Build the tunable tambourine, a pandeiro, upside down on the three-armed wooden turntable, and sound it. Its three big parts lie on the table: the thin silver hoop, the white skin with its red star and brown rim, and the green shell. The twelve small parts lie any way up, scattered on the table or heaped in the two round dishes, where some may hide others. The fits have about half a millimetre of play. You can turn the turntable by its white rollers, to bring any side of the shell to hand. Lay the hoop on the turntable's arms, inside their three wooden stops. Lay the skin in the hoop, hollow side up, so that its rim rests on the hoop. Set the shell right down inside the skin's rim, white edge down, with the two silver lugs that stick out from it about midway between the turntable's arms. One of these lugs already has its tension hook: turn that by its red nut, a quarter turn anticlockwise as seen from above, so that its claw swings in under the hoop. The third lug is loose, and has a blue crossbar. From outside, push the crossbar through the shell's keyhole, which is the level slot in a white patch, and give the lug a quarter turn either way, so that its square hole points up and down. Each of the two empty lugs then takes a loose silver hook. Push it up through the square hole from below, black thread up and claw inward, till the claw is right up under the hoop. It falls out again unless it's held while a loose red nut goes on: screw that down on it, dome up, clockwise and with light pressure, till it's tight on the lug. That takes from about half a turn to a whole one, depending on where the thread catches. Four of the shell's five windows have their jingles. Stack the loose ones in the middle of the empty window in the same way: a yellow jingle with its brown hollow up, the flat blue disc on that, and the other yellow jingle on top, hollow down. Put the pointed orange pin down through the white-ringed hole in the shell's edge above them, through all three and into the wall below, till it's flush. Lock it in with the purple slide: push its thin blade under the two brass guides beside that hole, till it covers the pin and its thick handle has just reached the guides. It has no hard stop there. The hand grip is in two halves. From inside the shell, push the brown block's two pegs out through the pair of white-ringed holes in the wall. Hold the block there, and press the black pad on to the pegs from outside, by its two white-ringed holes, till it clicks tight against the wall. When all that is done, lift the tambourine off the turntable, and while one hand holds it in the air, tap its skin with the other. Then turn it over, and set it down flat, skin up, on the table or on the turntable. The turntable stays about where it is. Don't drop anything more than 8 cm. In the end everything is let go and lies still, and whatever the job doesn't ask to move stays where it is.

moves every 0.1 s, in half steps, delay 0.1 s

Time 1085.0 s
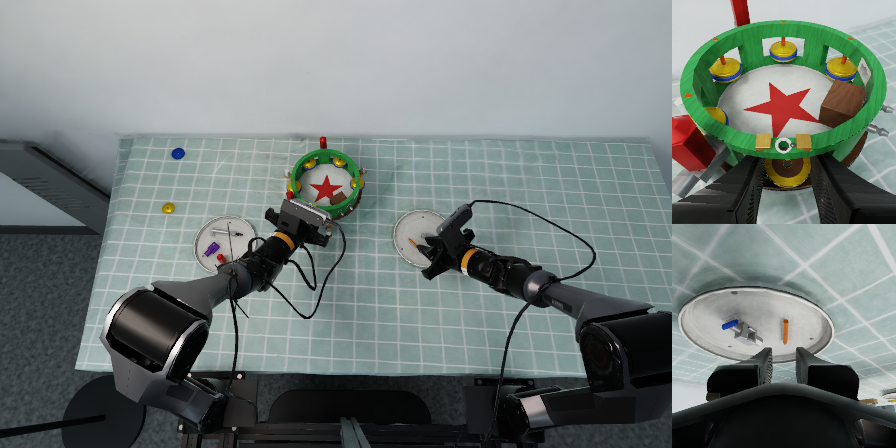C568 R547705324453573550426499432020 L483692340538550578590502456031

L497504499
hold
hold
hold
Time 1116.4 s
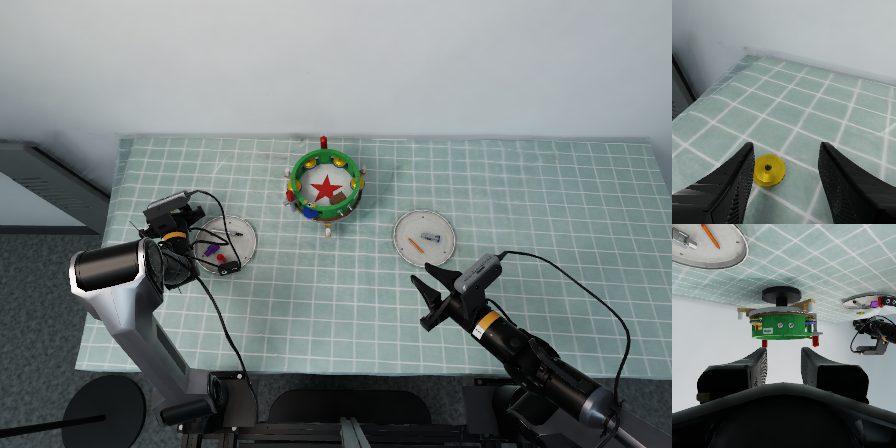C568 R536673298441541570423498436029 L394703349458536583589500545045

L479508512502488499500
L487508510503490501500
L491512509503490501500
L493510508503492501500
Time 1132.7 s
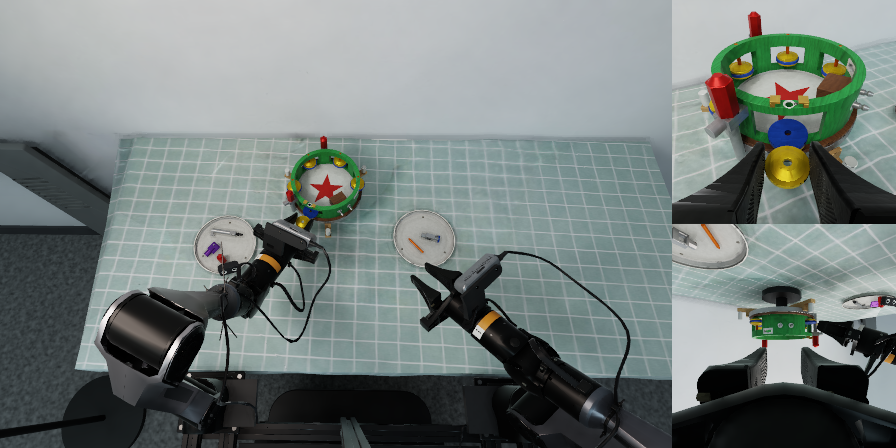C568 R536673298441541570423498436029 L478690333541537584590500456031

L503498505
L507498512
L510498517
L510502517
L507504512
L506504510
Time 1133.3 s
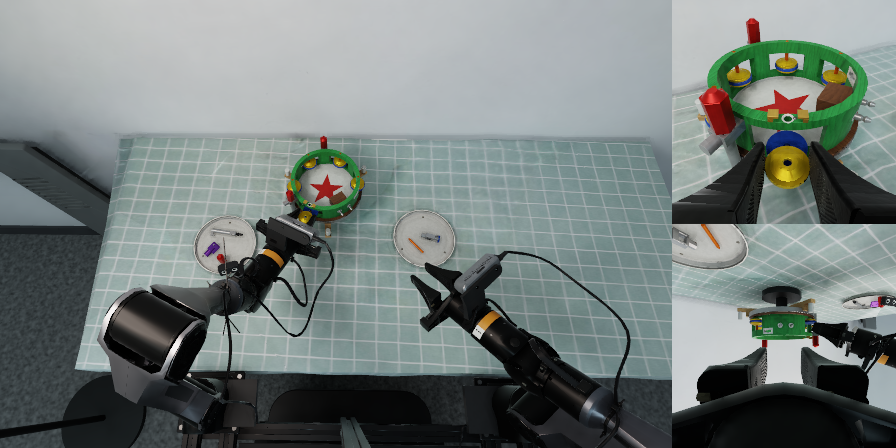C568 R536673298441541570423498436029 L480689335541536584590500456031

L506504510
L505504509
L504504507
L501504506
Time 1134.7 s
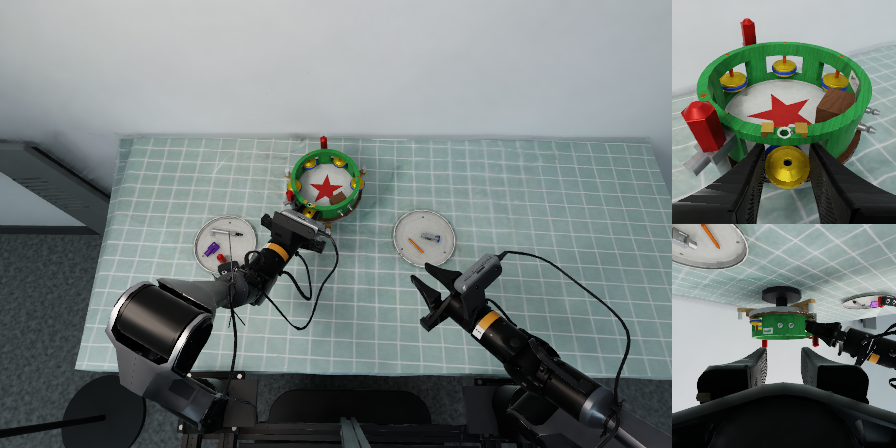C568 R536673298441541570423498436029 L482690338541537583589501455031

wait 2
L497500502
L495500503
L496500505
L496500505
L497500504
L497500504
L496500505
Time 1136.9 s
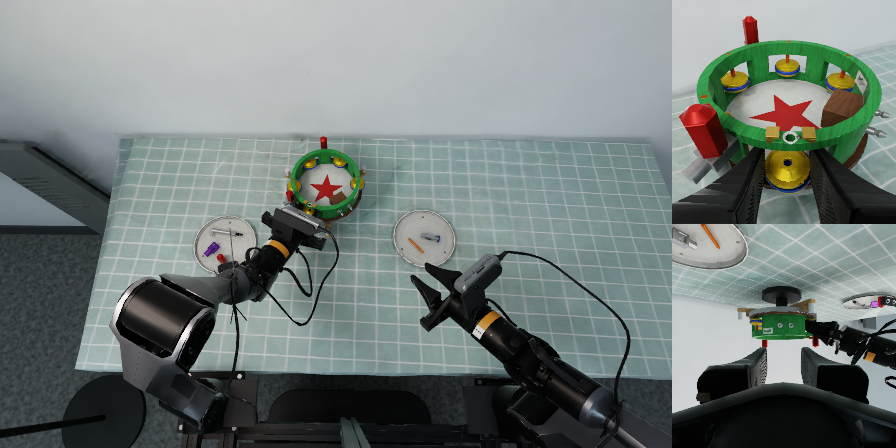C568 R536673298441541570423498436029 L482691340541537583590500456031

hold
hold
hold
L503500501
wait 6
L500498500502500499514
L500498500502500499508
L500498500502500499507
hold
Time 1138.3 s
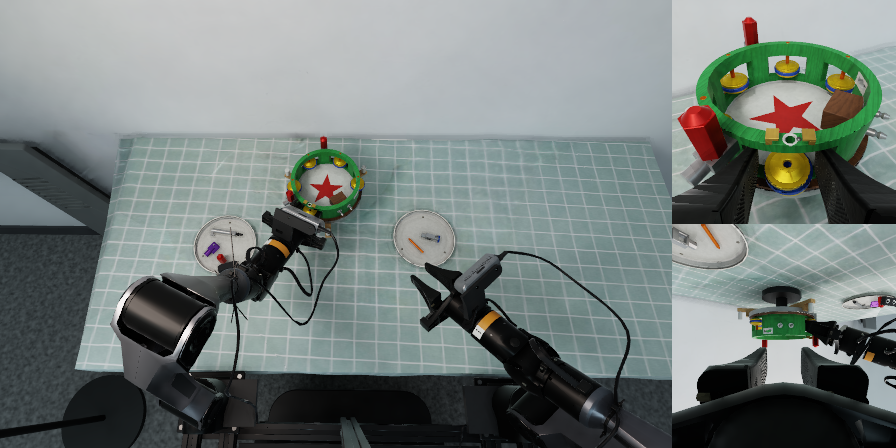C568 R536673298441541570423498436029 L482691340541536584590500456040

hold
hold
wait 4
R509522520494500494490 L498500497
R517544539490500490490 L497500495
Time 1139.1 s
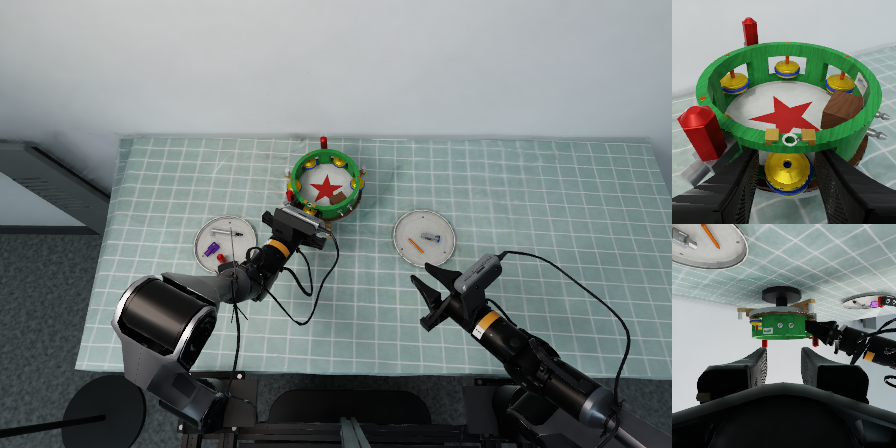C568 R536673298441541570423499436028 L482690340541536584590500456039

R518550545485498490494 L497500495
R516554550484496488500 L496502493
R517556555484494488500 L495502491
R517550552487494489500 L494502490
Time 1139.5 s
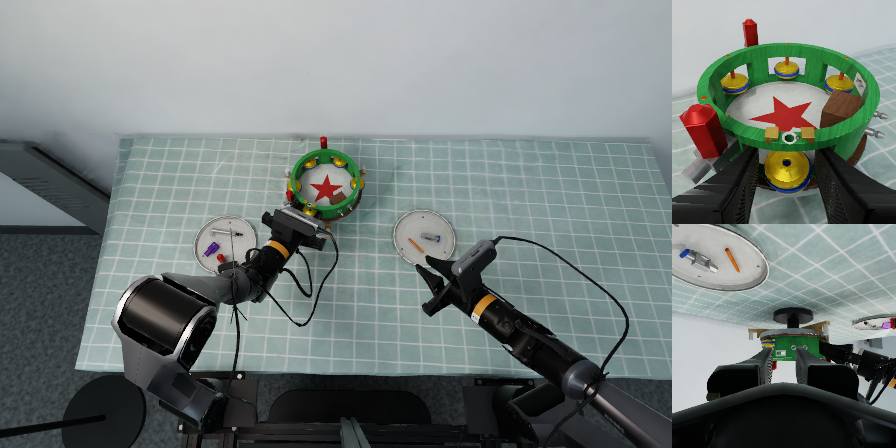C568 R540682306445550566423500436020 L482690340541535584590500456039

R517552552485496490500 L494500485
R518556554484496488500 L492498482
R519554551485498490500 L490496483
R518558545484498488500 L490494483
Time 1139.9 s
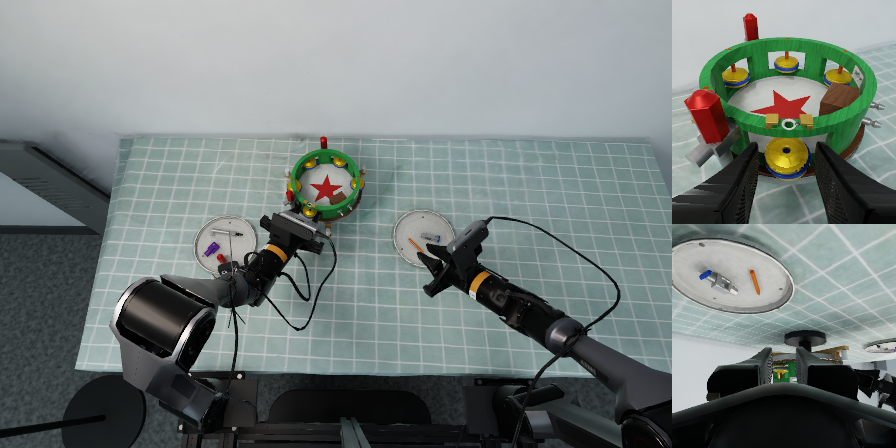C568 R543690315447559561424500435020 L481691338541536584590500456039

R516558537485498490500 L490494483
R513554532485498490500 L491496484
R515548526487498489500 L492496486
R511534517491500491500 L495496491
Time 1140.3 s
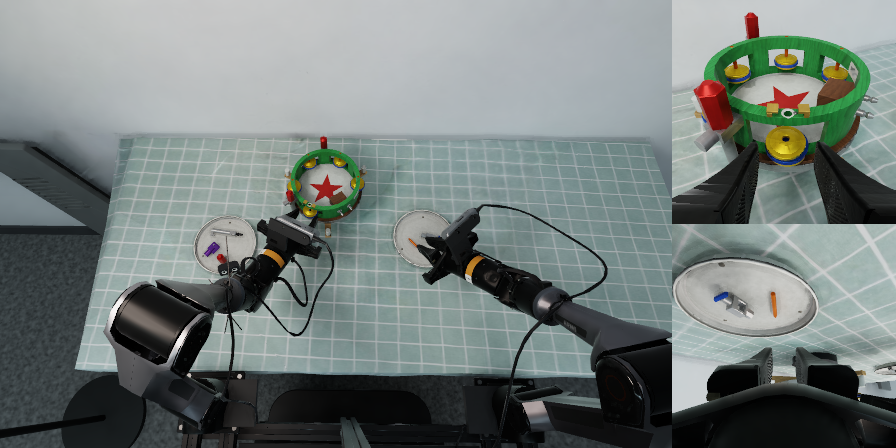C568 R545698321450566556426500433020 L480691335541536584590500456039

R509532509492500493500 L495496491
R509532504493500495500 L495496491
R508532502493500495500 L494496490
R508530502494500494500 L494496490
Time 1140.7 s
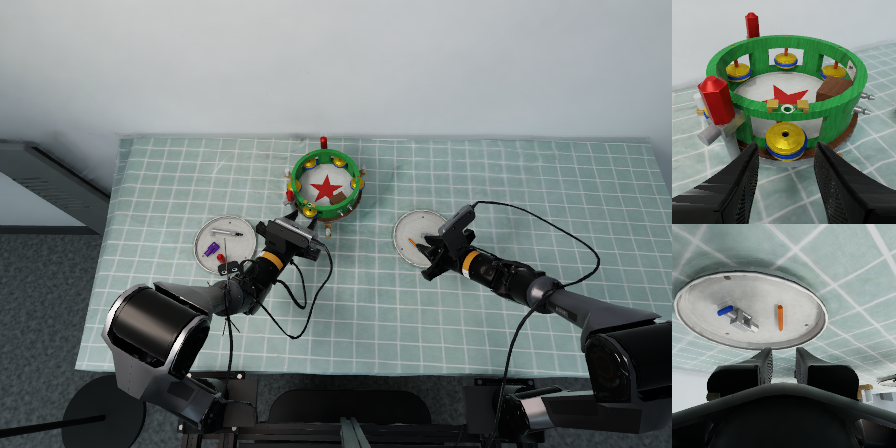C568 R546702323451570553426499433020 L479690334542536584590500456039

R506526503495500496500 L495498491
R506526503495502496500 L495498491
R506526503495502496500 L495496491
R506522503495502496500 L496496493
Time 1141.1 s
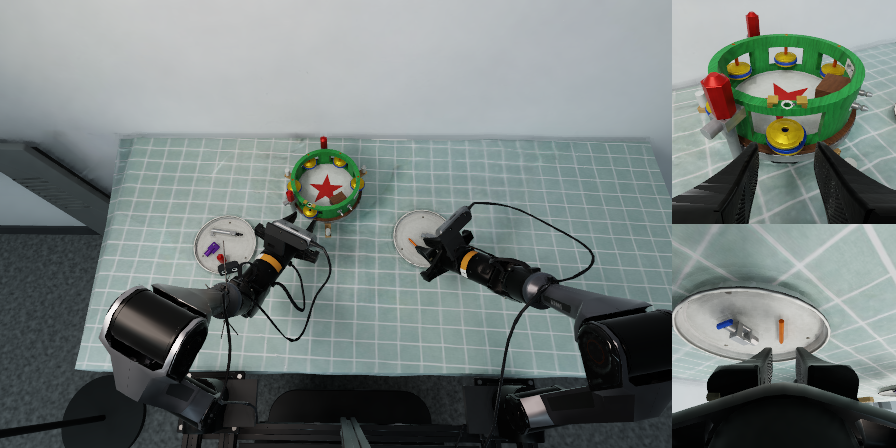C568 R546706323452572551427500432020 L478690333542536584590500455039

R504516503 L497496495
R503510501 L498498497
R504508500 L498498497
R504508500 L498498497
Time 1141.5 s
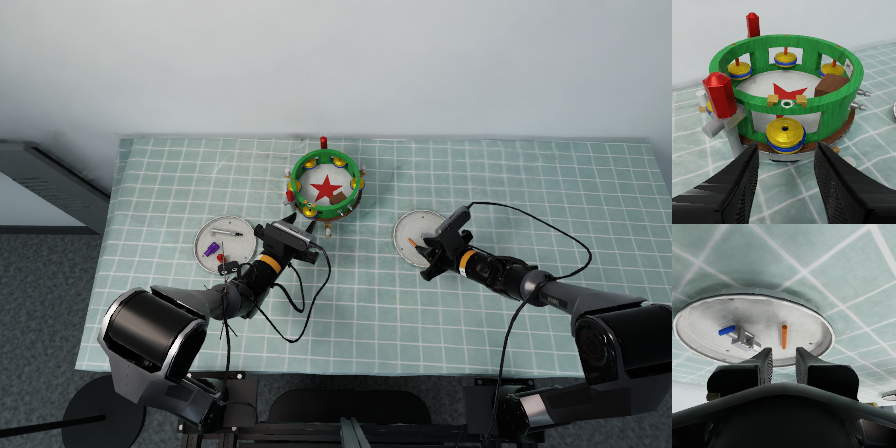C568 R546707324453572550427500432020 L478690333542536584590500455039

R504508500 L498498497
R504508500
R503504501
hold
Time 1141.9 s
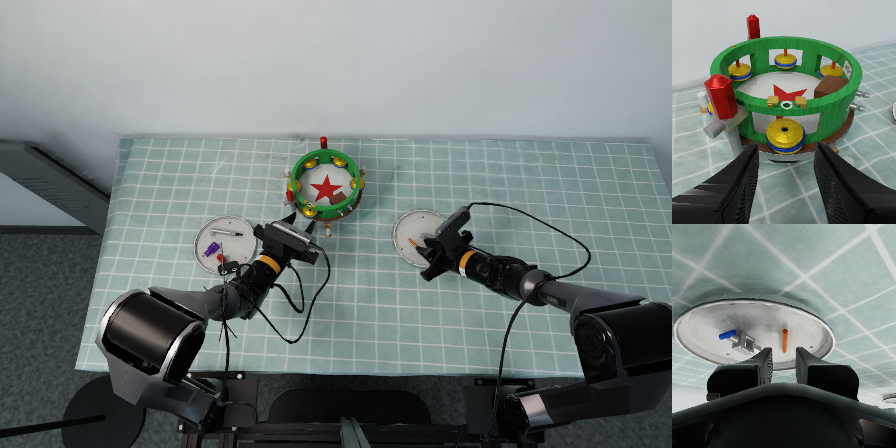C568 R547708323453573550427500432020 L478690332542535584590500455039

hold
hold
hold
R500506500496500497500
R498512501492500493500
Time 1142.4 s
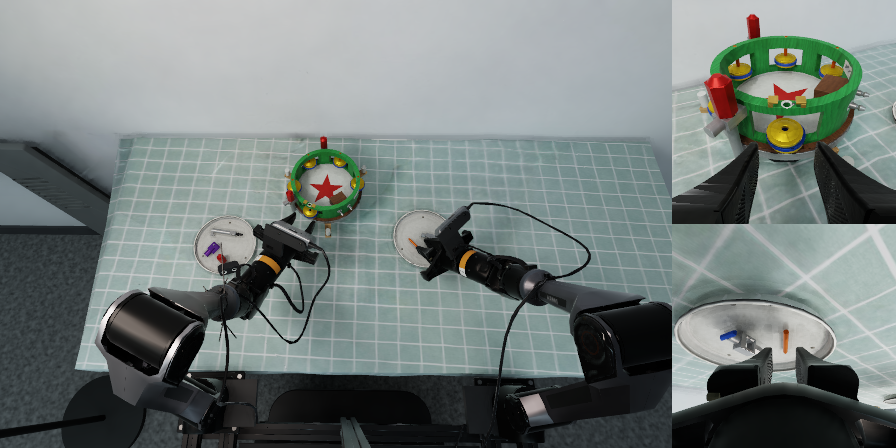C568 R547708324454573550426500432020 L478690332542536584590500455039

R500516500487502489500
R497518499484500488500
R498514497489498492500
R498508497493498495500
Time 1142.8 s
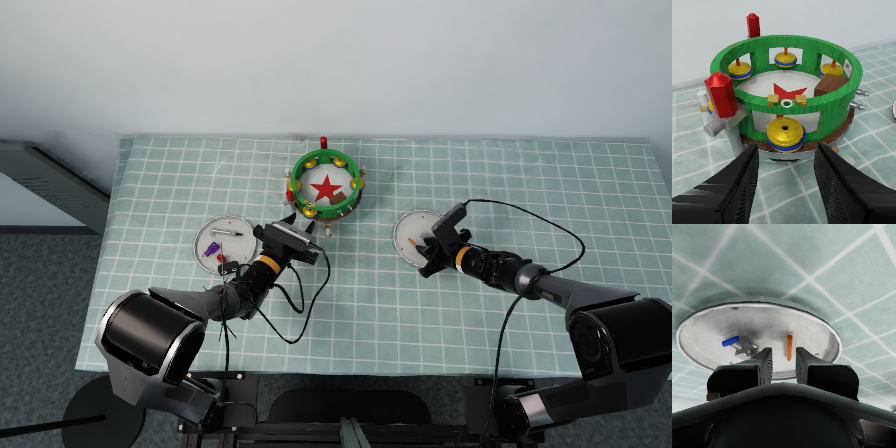C568 R547710325458578546425499434020 L478690332542536584590500455039

R499504494
R498502497
R498502497
R498500497
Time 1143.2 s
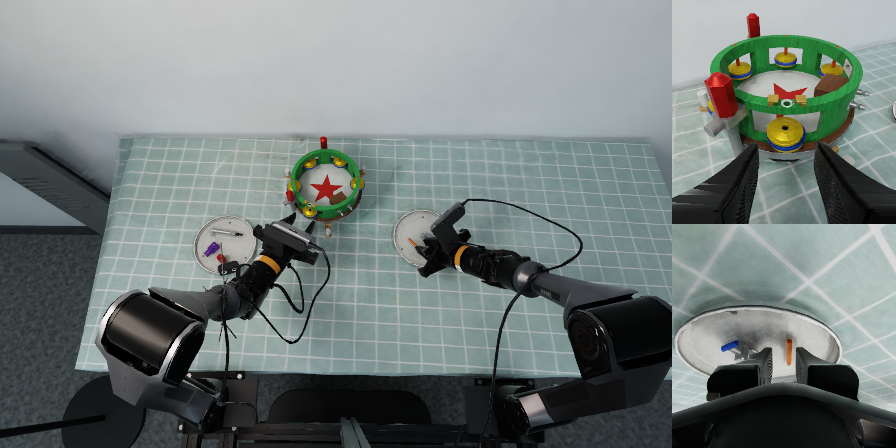C568 R547711324459580544425498434020 L478690332542536584590500456039

hold
R499504498
R500504500
R500506500
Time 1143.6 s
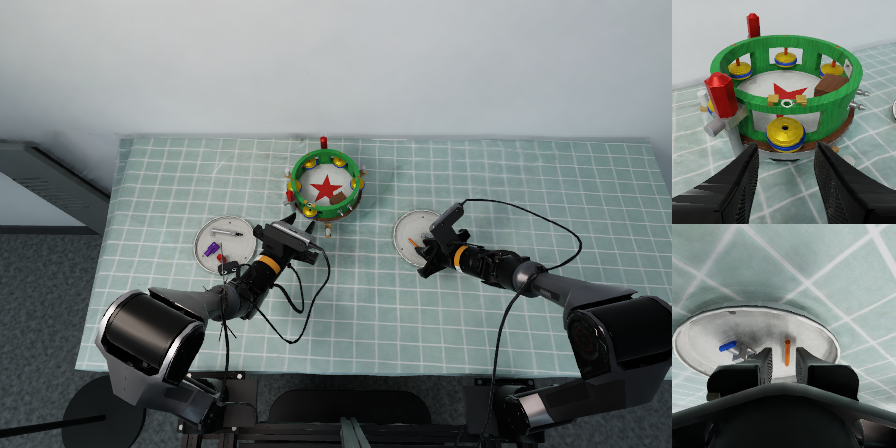C568 R547711324459580544426499433020 L478690332542536584590500456039

R500506500
R500508500
R500508500
R497508499
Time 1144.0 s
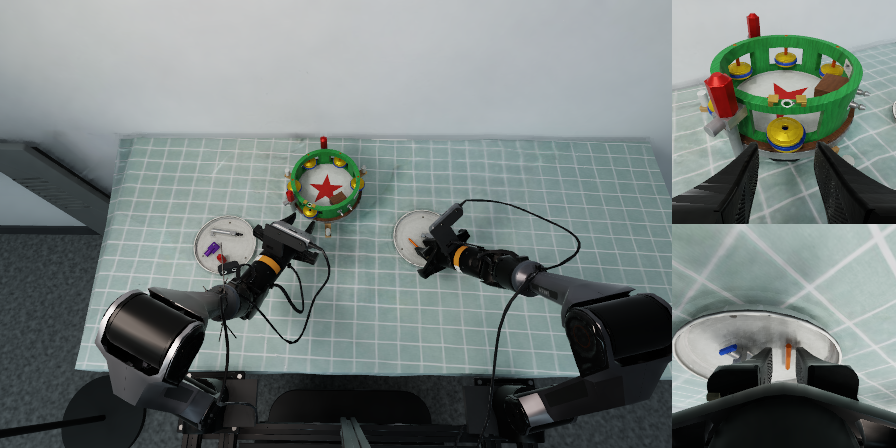C568 R547712324460580544426499433020 L478690332542536584590500456039

R497508499
R496508497
R496508497
R496506497
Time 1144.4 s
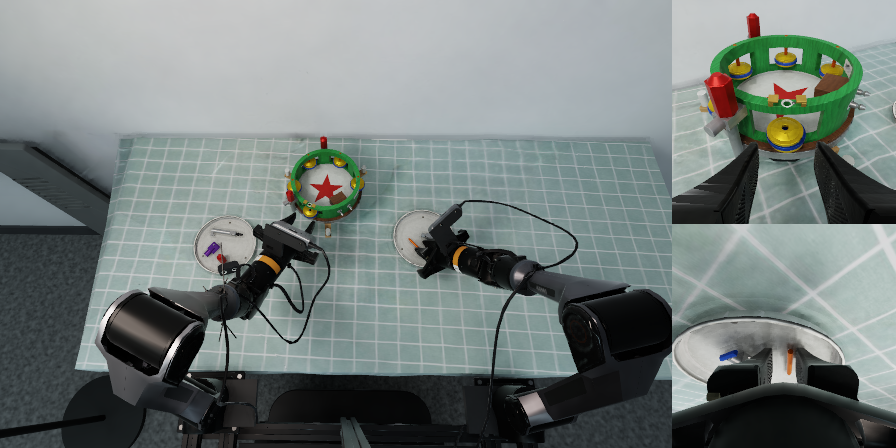C568 R547713324460581544426500433020 L478690332542536584590500456039

R497508495
R497508495
R499508494
R499508494
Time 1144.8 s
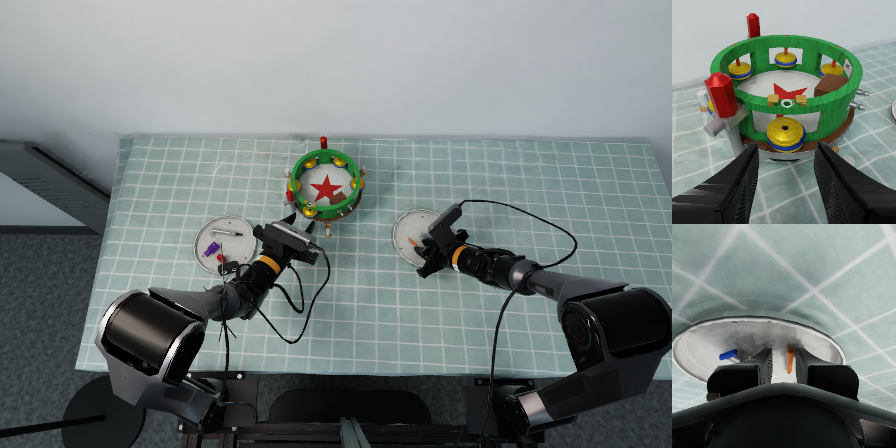C568 R547713325460580545426500433020 L478690332542536584590500456039

R499508494
R501508493
R500500500500500500500
hold
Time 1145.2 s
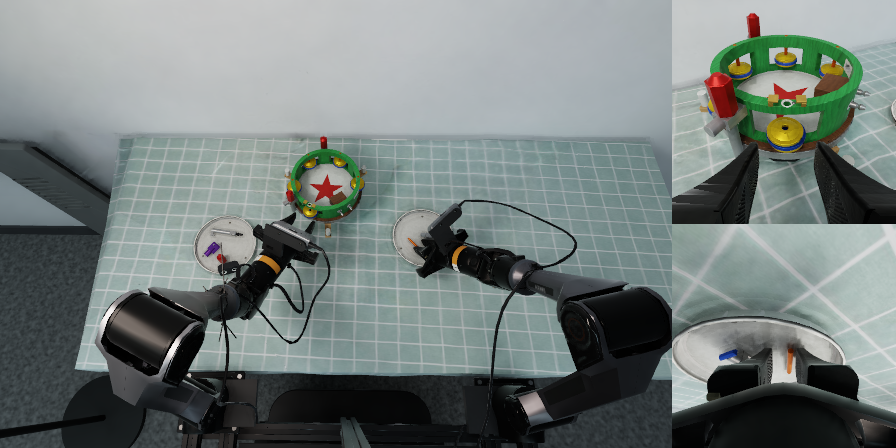C568 R547713325459580545426500433020 L478690332542536584590500456039

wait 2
R500500500500500500490
R500500500500500500490
R502500499500500500484
R502500499500500500489
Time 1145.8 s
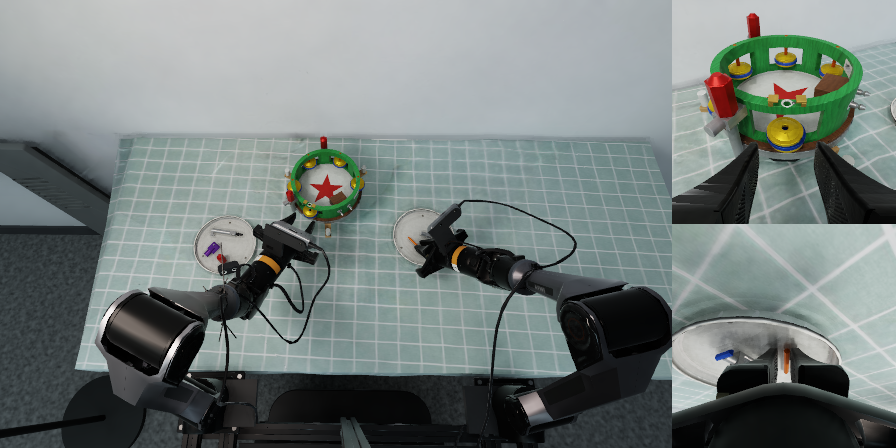C568 R546713325459579545426499433007 L478690332542536584590500456039

hold
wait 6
R502476499 L499500498500500516500
R502450499 L497500495500500532500
R500438500499510503496 L494500494496502543500
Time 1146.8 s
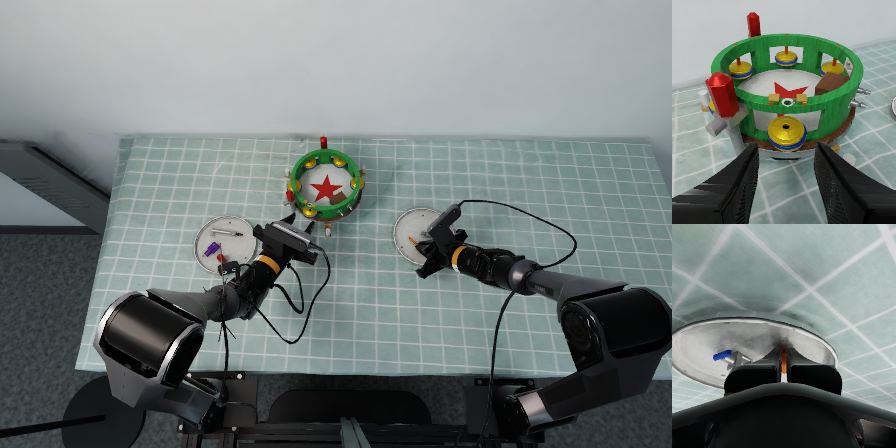C568 R547713324459580544427499432004 L478690332540538583589504455039

R498434508501520506496 L495496496496502546500
R493440516502532512496 L495494496490504544500
R487446518501540518496 L496496493485506543500
R481448520500544521496 L497496490477510538500
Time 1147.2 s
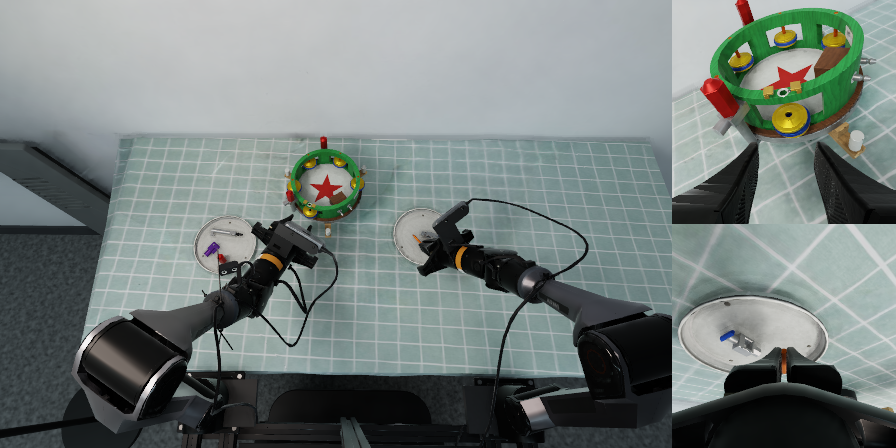C568 R547706323461580546420495441004 L476690330531550581585525453039

R476448518499546523496 L496498489471514534500
R468446520499546528496 L499496487467520523500
R462442523500546530496 L501496486464526513500
R456438524499544530496 L497500486466520505500
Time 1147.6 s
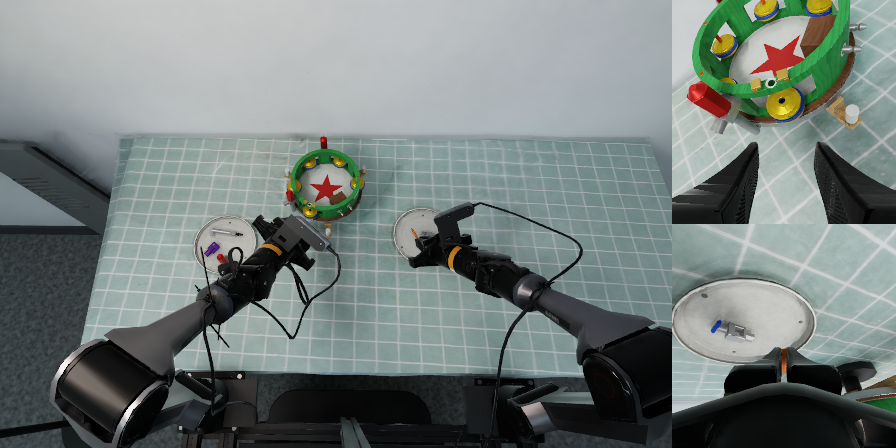C568 R543701324465578552409485461004 L475690328526567569574531441039

R469450522499532523496 L503494489477522496500
R466450521498530526496 L506492490477524488500
R457446522498532529496 L510486492480528477500
R445436524496536534496 L510484492481530469500
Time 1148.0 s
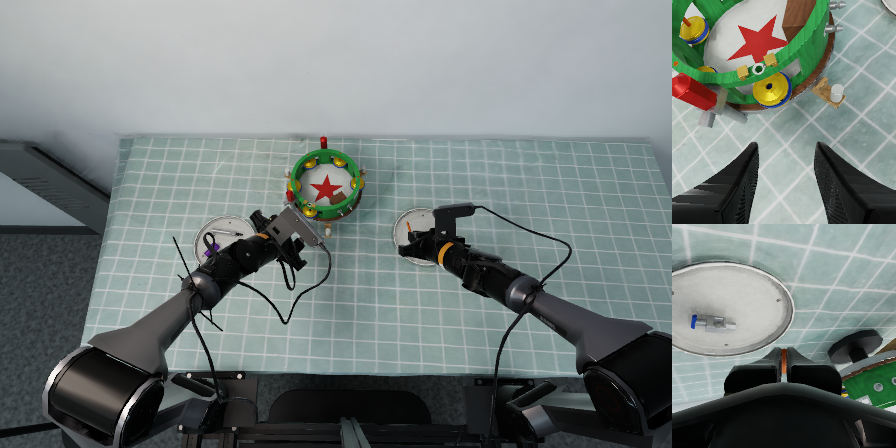C568 R538696326466576556406474479004 L474690326534576555567521429039

R440434524493538536496 L510490490486530462500
R439436522491538537496 L512492489488530458500
R441438521489536538496 L514492492493520467500
R440442520486534537496 L514492497497512481500
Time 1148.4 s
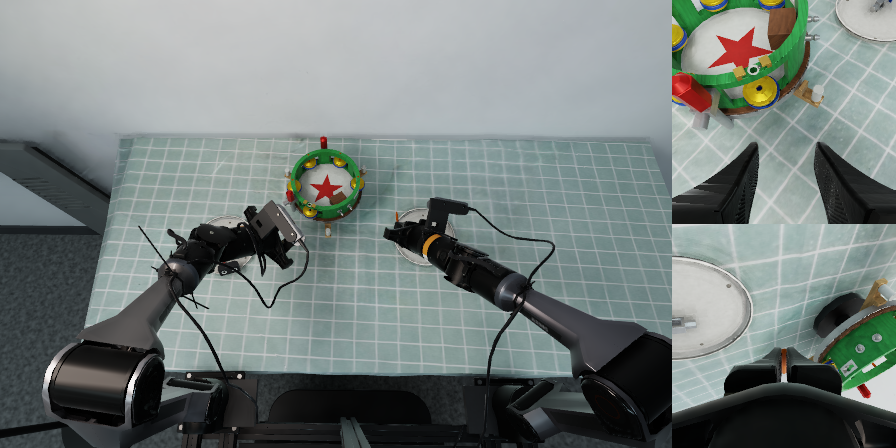C568 R529689328465573559410457500004 L473688324554572543558505419039

R439448518484532536496 L512496500497504490500
R438454516482532537496 L508498502497502495500
R438456516479530537496 L509498504
R438456516479530537496 L509498504
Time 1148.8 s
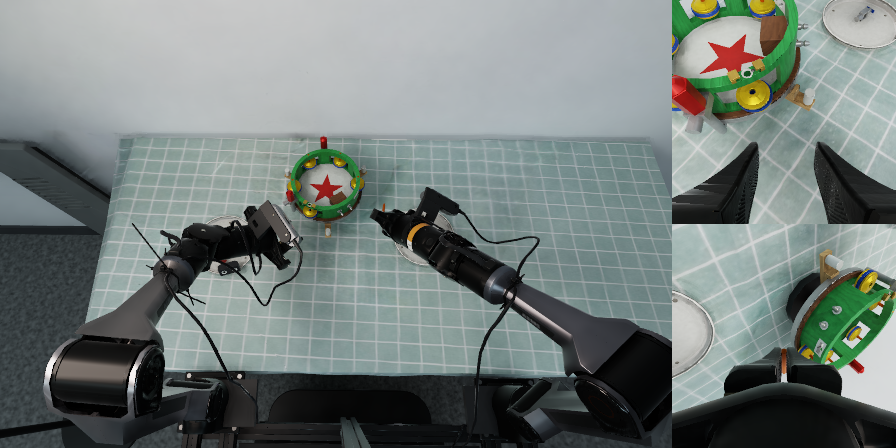C568 R520682331463571559421442520004 L473688324558570541555502417039

R438458516477528538496 L506498503
R440460515477526538496 L504498503
R440460515477526538496
R441460512475526537496
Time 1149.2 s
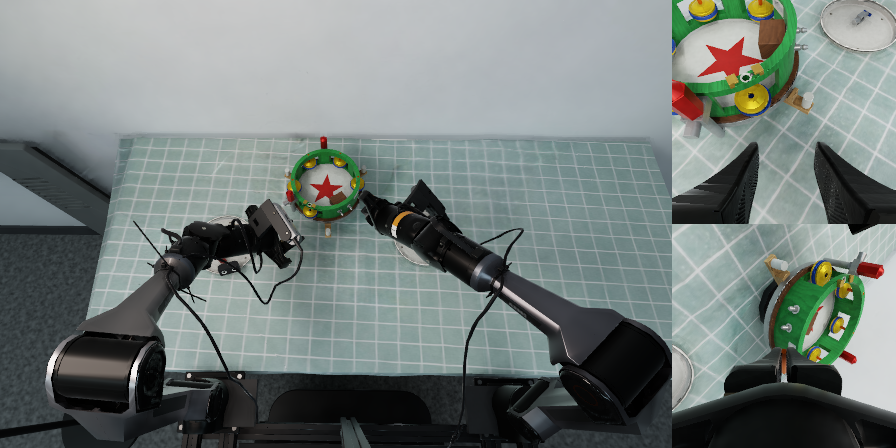C568 R512678333459572556437433539004 L474688324560570540555501416039

R441460512475524537496
R443462513473524538496
R446464514472524536496
R448466513472524536496
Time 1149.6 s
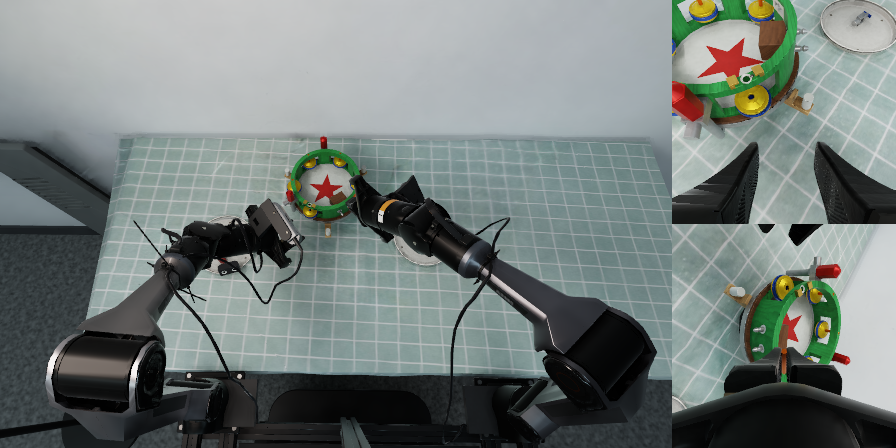C568 R503674334453572551456431557004 L474688324560570540555501416039

R449466512469522535496
R451468511469520535496
R453470510468520536496
R456470511468520536496
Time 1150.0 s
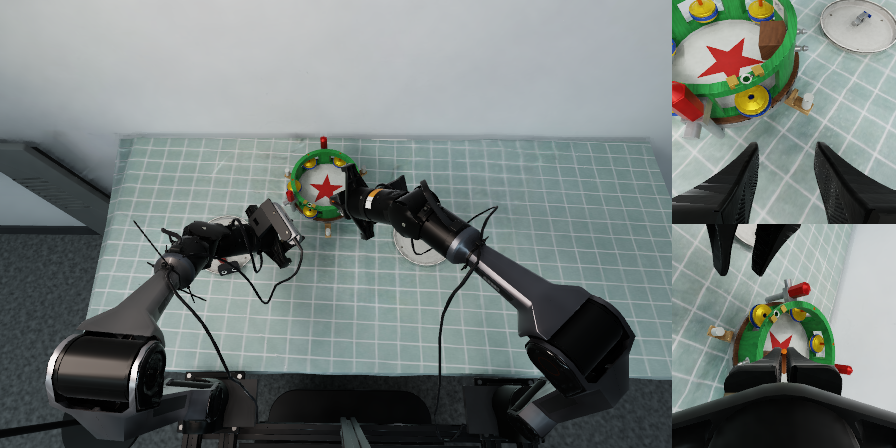C568 R495671335446572545475436573004 L474688324560570540555501416039

R462472514467520535496
R465472515467520535496
R468476513466520533496
R470478512466520533496
